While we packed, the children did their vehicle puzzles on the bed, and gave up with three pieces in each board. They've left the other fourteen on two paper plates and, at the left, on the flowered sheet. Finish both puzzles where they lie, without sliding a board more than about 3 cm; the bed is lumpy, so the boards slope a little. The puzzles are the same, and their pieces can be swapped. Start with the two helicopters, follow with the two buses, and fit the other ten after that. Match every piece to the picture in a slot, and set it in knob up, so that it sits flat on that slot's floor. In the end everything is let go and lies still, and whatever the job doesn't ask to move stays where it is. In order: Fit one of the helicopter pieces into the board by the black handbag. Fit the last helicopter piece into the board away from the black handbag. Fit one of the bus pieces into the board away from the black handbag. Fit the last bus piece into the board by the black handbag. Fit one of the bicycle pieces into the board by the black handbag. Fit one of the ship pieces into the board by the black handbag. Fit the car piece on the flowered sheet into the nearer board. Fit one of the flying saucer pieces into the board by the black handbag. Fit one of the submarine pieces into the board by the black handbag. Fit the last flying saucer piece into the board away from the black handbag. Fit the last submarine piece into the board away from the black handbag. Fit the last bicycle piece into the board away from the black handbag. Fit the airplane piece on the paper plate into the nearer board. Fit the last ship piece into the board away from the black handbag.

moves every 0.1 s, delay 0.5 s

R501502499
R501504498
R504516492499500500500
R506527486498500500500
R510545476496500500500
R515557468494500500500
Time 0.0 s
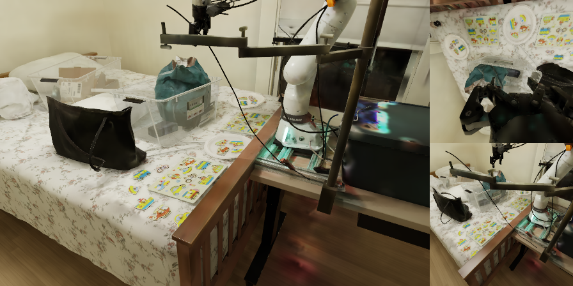C529 R484557585494597522452517414088e602490532

R519567462493501500500
R522571460493501500500
R523573459494501500500
R524573459494501500500
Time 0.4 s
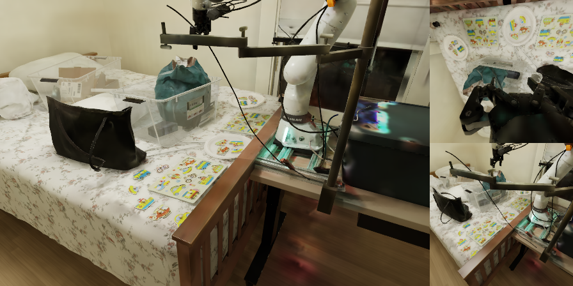C529 R484562583495598521453516413088e602490532

R524573459494502500500
R523573460493502500500
R521571461493502500500
R519570463493501500500
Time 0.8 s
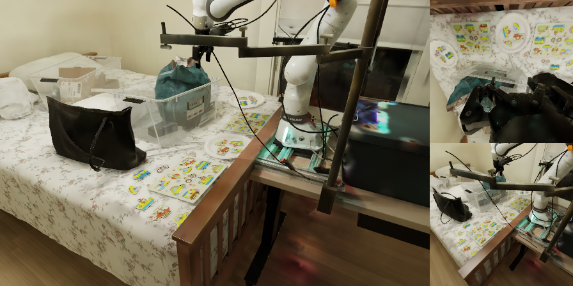C529 R488582573498599514454511412088e603490532

R514560468494501500500
R511550473495502499500
R506532482497502500500
R502519488
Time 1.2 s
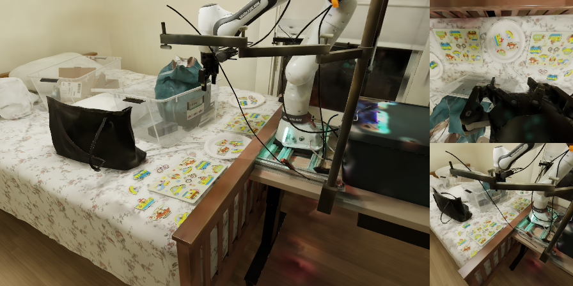C529 R495605561499600507454506411088e602490532

R499508493
R498502495
R498499496
R498499496
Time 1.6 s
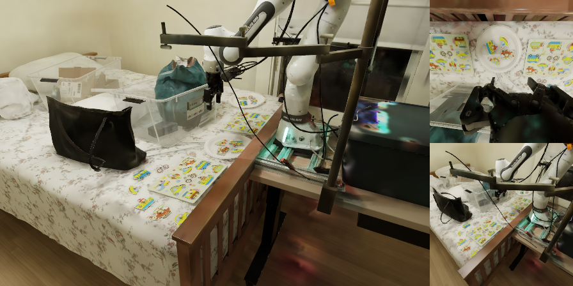C529 R501623552500600501455501411088e596489535

R499499496
R500499498
R500500499
hold
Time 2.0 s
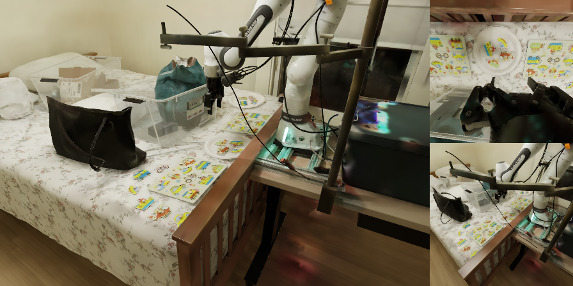C529 R501627551501600501454501411088e593489536

hold
hold
R500500499
R499500497
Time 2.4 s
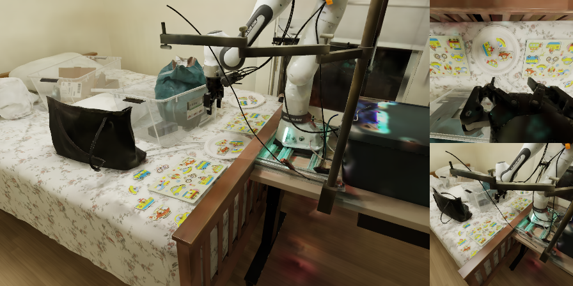C529 R500627550500600500453500412088e593489535

R495504486500502499495
R491507477500503499495
R483513459500506498490
R475518445499508497495
R467524431498510496488
R461528423498511496493
R457531419498511495485
R456533418498512495489
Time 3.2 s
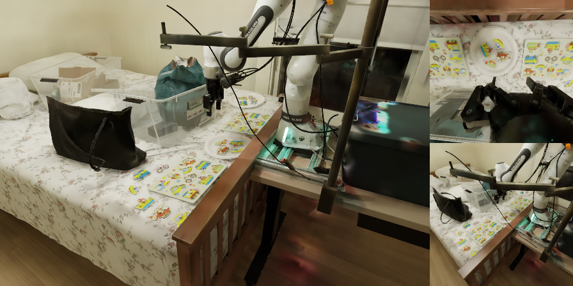C529 R500627546500600501451501413083e592489535

R454534417498512495484
R453535418498513495490
R453536418498513495484
R453537418498513494491
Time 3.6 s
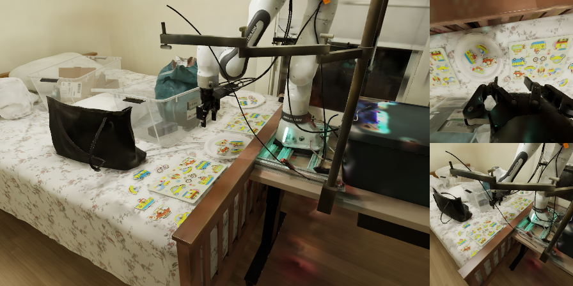C529 R494632526501600501442501418072e581490535

R453538420499513494485
R453538423501513493492
R453539425502512494488
R452539425502512494494
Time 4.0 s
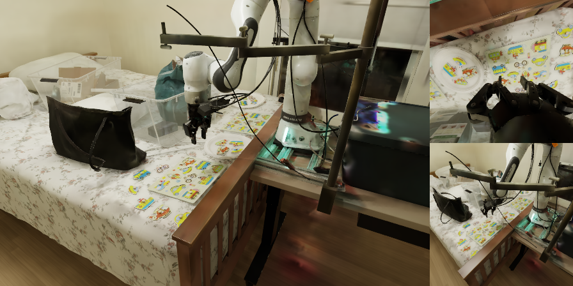C529 R484639500503600499433501426054e561495536

R452539427502512495492
R452539429503512495500
R455537439503510496500
R459534448503509496500
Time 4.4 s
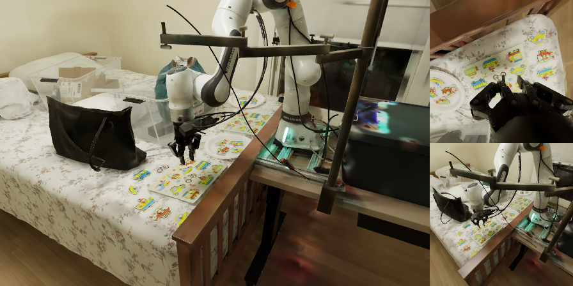C529 R474647473506600494423501436038e542506531

R466529466503507497500
R472523480504505497500
R478517494504503498500
R483512502504501499500
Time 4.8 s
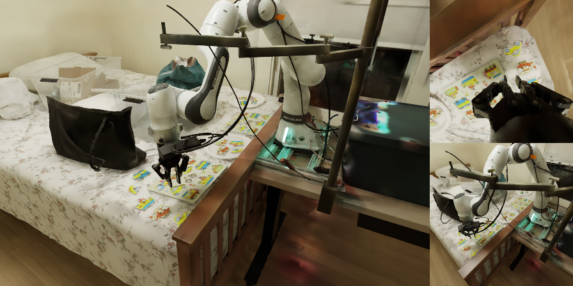C529 R464655448509599491416503446029e530521521

R487509506504501499500
R490507509504500499500
R492507510504500499500
R493507510504500499500
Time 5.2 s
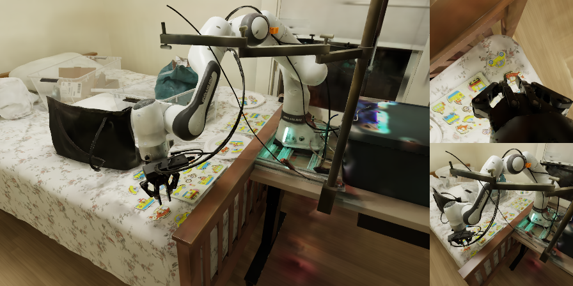C529 R458661435511599490412505452029e524534513

R493506508504500499500
R495505505
R497503502
R499502500
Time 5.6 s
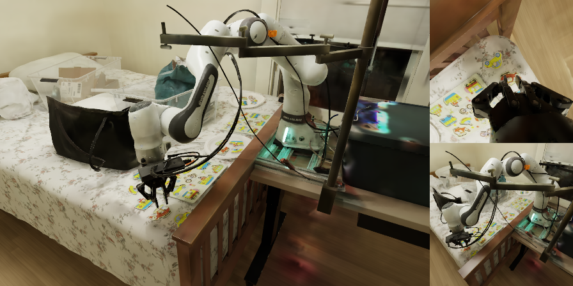C529 R456662434511599490412505453029e523537511

hold
hold
hold
R500498501
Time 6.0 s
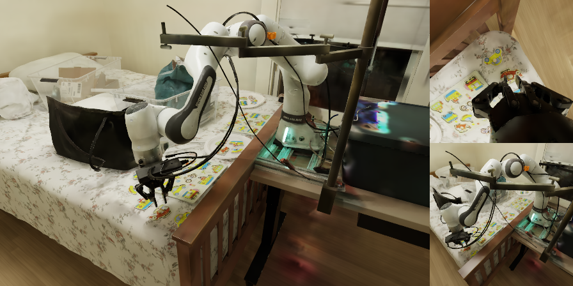C529 R454663436512599493412508453029e523538511

R500498501
R501499501
hold
hold
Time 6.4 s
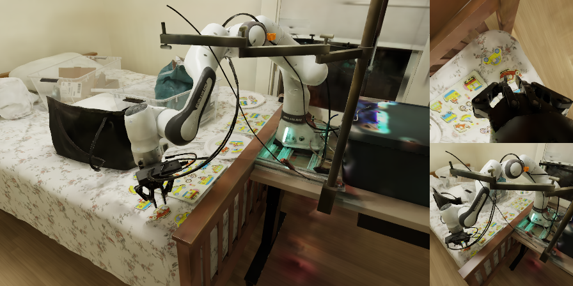C529 R454664436512599493412508453029e523539510

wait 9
R501503501
R500507501
R500512501
R498516499
R497519498
R496521496
R495520494
R493518492
R491515491497500502500
R490512490497500502500
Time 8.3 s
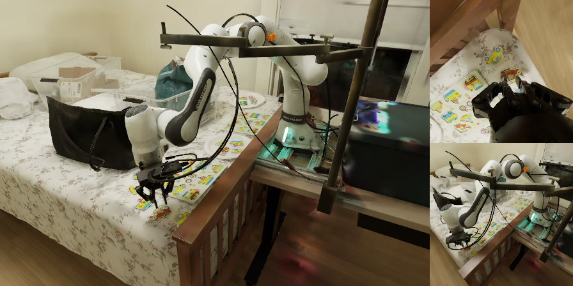C529 R455666437513599494412509453029e522540510

R490510491497500502500
R490508491497500502500
R490507491497500502500
R490506491498500502500
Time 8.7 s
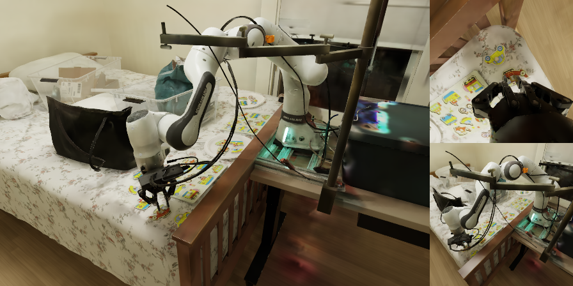C529 R456670438514599495412510453029e522542510

R490506491498500502500
R492506492
R495505494
R497504497
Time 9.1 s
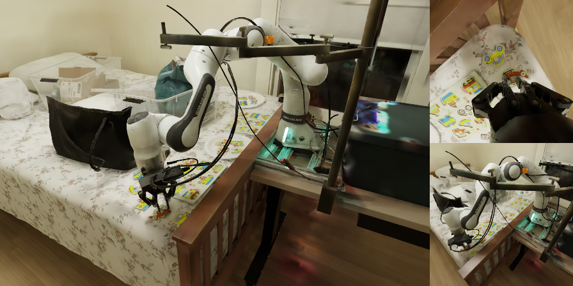C529 R456671438514599495412510454029e521543510

R498501499
hold
R500498501
R501498501
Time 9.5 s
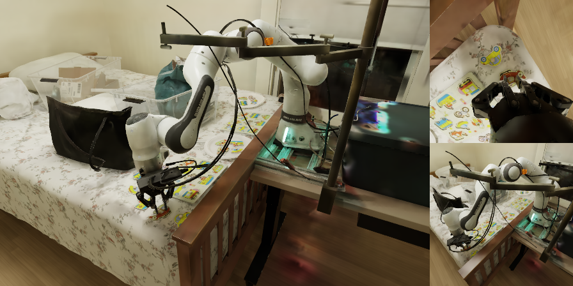C529 R454672436513599493412508454029e521544509

R502499501
R502499502
R502499502
R502499502
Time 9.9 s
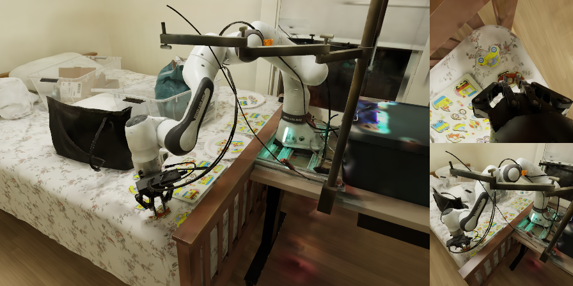C529 R453673435512599493412508454029e521546509

R502499501
R502499501
R502499501
R502499501
R502499501
R502499501
R502499501
R502499502
R502499502
R502498502500500500471
R501498502500500500471
R501498501500500500473
R500498501500500500482
R500494501500500500489
R500490501500500500489
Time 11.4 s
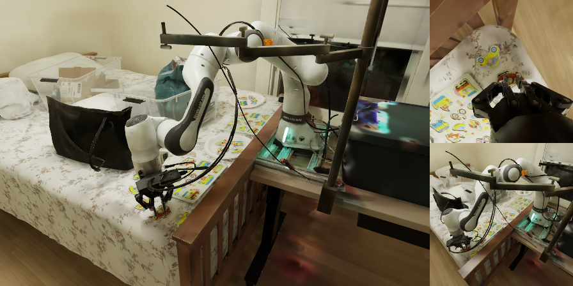C529 R453673435512599493412508453028e521546509

R501481501500500500489
R501472501
R504468509
R506467516499500499490
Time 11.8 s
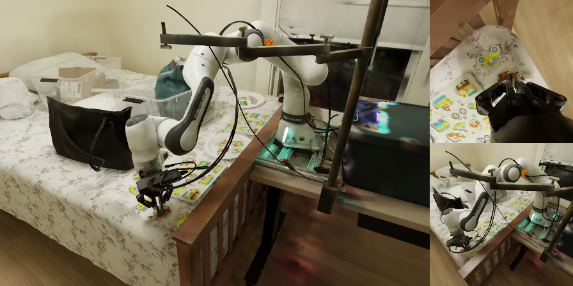C529 R453672435512599493412508453011e521545509

R511476534497500498490
R515484549496500497490
R520492567494499497490
R522496579493499498490
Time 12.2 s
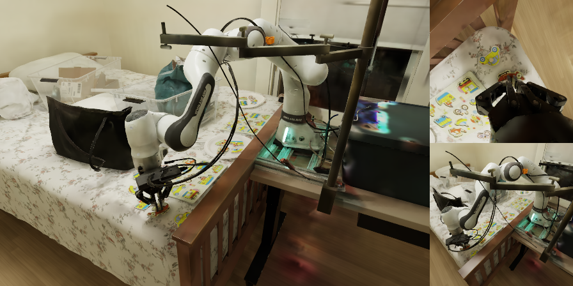C529 R453668435511599493412507453011e522542510

R526497587493498499490
R528495590492498500490
R529493589492498500490
R529492587492498500490
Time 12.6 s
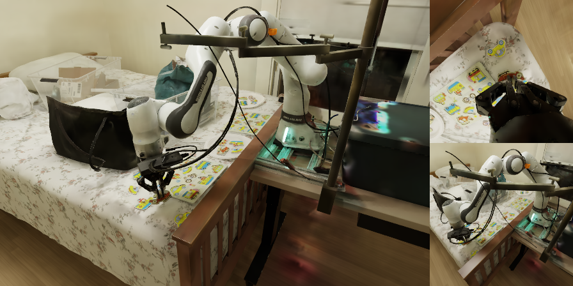C529 R454661446512599494413507452011e524533516

R527492585493498501490
R524493583493498501490
R521497573493498502490
R517501564493498502490
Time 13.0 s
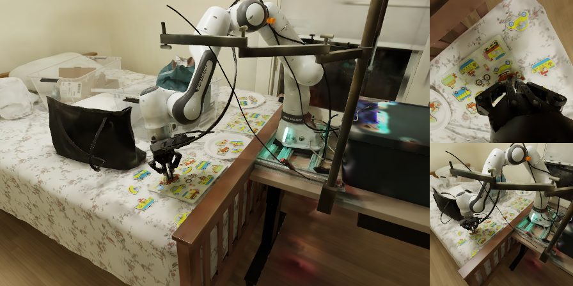C529 R459662474514599490414507450011e527522530

R511507545494499502490
R505512529495499502490
R499514510496499503490
R495516498496500503490
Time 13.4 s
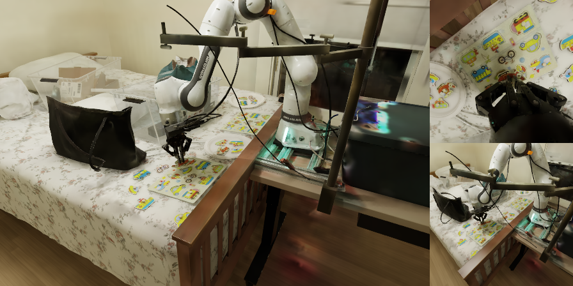C529 R467662503516598486415506448011e532514545

R492515492497500503490
R490514491497500502490
R488511493497500502490
R487508493497500503490
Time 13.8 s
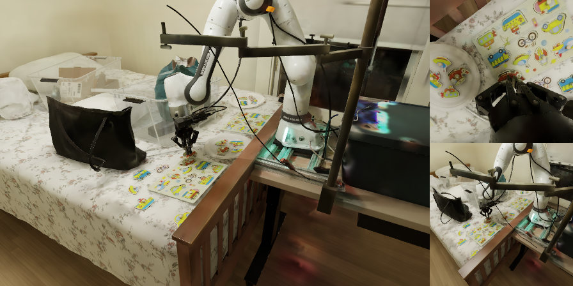C529 R473664522517597483416505447011e535512553

R486506494498500503490
R486505494498500503490
R487504494498500502490
R487504494498500502490
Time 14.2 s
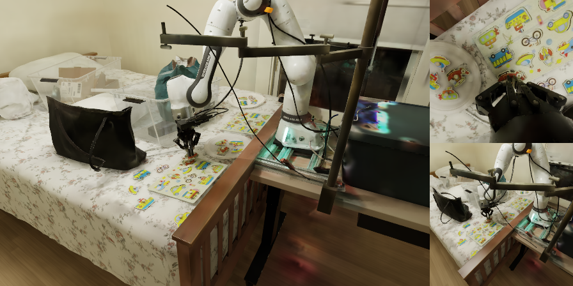C529 R474667522517597482416505446011e535513555

R488504494
R490503494
R493502495
R496501496
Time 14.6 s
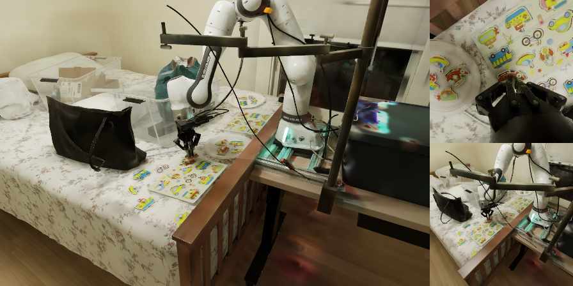C529 R474668522516597482416504446011e534514555

R498500497
hold
R501498499
R502498500
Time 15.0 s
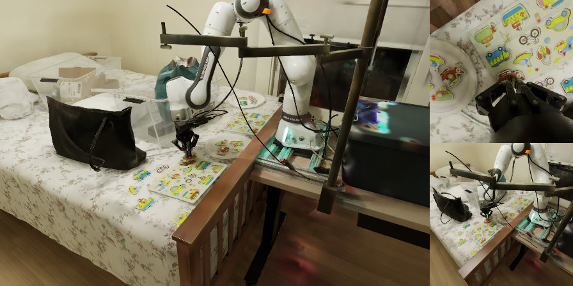C529 R471669521515597481416502446011e533515555

R502498501
R502499501
R502499501
R502499501
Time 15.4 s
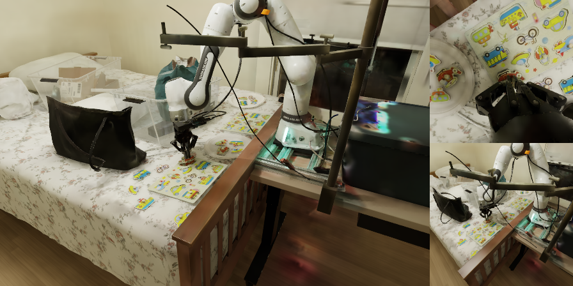C529 R470669520514597480416501446011e532516555

R502499501
R502499501
R502499501
R502499501
R502499501
R502499501
R502499501
R502502501
R503505501
R503507500
R502510500
R501510500
R499510500
R498509500
R497508500
R497508500
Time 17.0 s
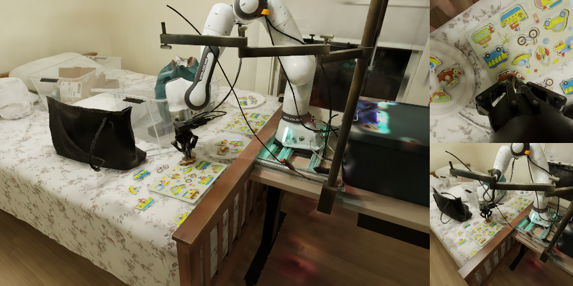C529 R471670520515597480416502446011e532516555

R496507499
R496507499
R497507499
R497505500
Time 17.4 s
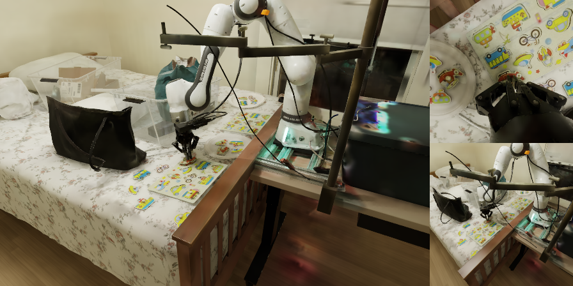C529 R472671520516597480416503446011e532516555

R497503501
R497501501
R496500501
R497500501
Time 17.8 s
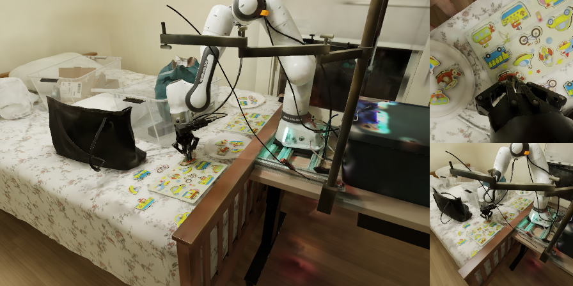C529 R472672520515597480416502446011e531517555

R497500500
R499502500
R500503500
R501502500
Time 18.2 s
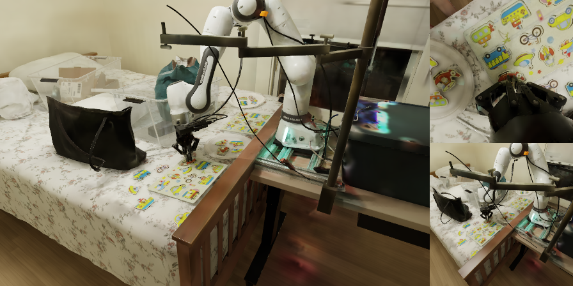C529 R472673520515597480415502447011e530518555

hold
hold
hold
hold
